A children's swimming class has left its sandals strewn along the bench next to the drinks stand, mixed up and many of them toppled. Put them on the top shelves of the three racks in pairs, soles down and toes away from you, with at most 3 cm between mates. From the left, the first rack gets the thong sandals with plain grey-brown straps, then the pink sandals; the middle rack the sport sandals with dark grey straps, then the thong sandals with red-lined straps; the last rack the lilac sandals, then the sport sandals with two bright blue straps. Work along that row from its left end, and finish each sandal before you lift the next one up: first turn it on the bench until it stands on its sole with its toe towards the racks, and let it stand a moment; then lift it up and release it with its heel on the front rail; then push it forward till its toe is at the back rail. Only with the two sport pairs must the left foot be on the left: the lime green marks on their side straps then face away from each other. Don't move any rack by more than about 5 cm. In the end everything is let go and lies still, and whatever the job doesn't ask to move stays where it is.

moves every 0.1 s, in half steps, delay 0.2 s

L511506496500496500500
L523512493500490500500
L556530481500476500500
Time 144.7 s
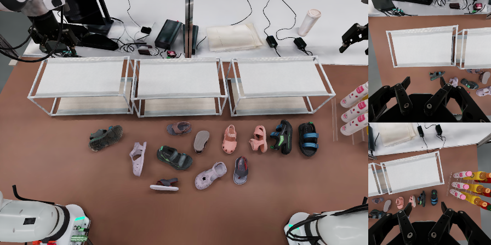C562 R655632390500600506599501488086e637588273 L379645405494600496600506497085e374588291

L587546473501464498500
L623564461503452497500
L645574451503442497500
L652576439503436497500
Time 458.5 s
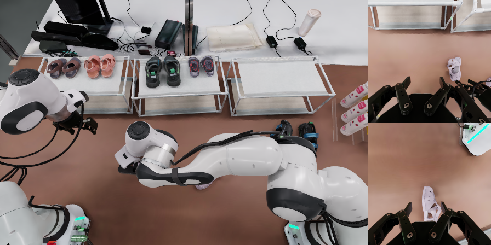C562 R447726316479598496402480507084e569627279 L396690338500600500600500500083e335590239

R493486497
R497490492
R500496489
R502500490
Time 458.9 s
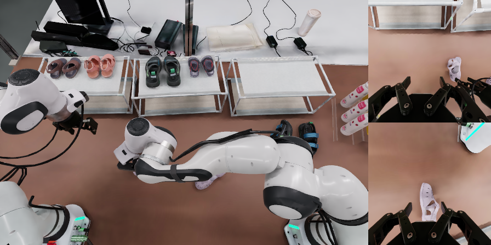C562 R445725318478598496403479507084e568628279 L396690338500600500600500500083e335590239

R503500493
R504500495
R504500495
R504500495
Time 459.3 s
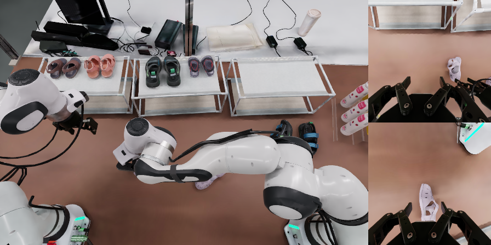C562 R445725317478598496403479507084e568628279 L396690338500600500600500500083e335590239

R504500495
R505500498
R505500498
R504498500
R504496502
R503496503
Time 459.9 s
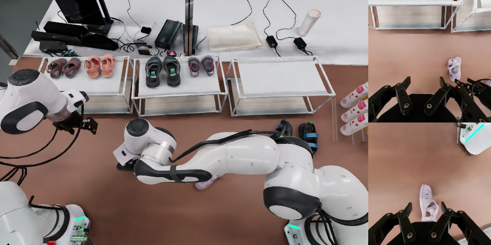C562 R445725317479598495402479507084e568628279 L396690338500600500600500500083e335590239

R503496503
R503496503
hold
hold
hold
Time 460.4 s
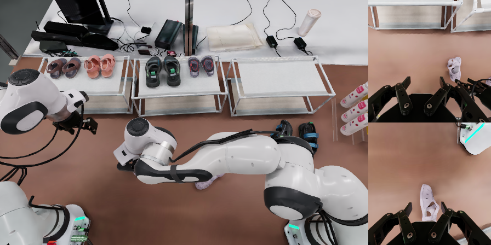C562 R445725317479598495402479507084e569628279 L396690338500600500600500500083e335590239

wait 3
R495504502
R494508504
R492522507498500505500
R489534510498500510500
R484550511498500510500
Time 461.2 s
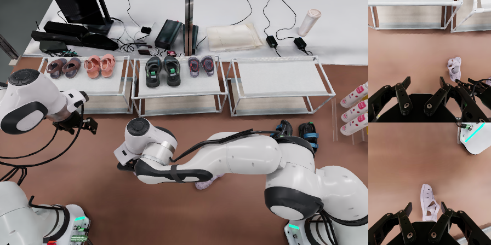C562 R446725317478598495403479507084e569628279 L396690338500600500600500500083e335590239

R483564510497498507500
R480568506
R474570504
R471560502
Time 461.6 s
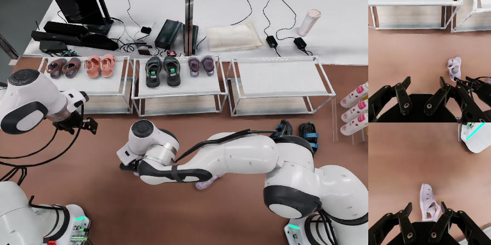C562 R445731318476597495403476507084e568629280 L396690338500600500600500500083e335590239

R468548503
R468532503
R468522503
R471514502
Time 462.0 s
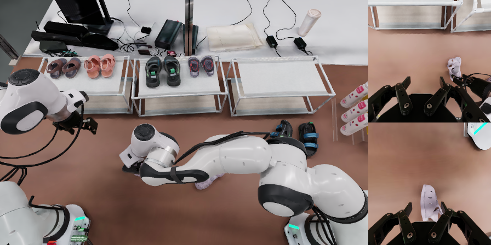C562 R445738318476597494403476507084e567633281 L396690338500600500600500500083e335590239

R474512504
R476510505
R476510505
R477512503498500504460
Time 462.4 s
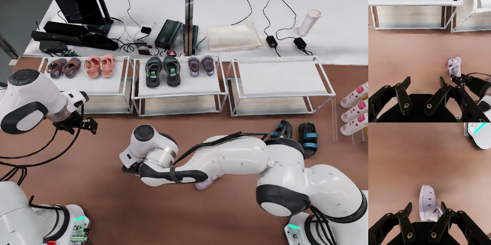C562 R444739317475597494403476507084e566635281 L396690338500600500600500500083e335590239

R477512503499500502460
R479510504499500502460
R480502504501500503460
R498508504500500500460
